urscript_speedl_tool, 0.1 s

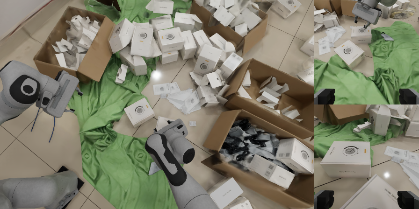R 39 936 199, -37 71 60, 85 0 52, 78. L -382 752 279, 55 82 -17, -28 -1 -96, 78. Camera 1092, 1 94 33, 100 -1 0

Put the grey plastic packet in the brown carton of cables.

speedl(in_tool([-0.035, -0.033, -0.066, 0.05, -0.08, -0.05]), a=5) # right
rq_move(0) # right
speedl(in_tool([0.000, 0.000, 0.000, 0.00, 0.00, 0.00]), a=5) # left
rq_move(1) # left
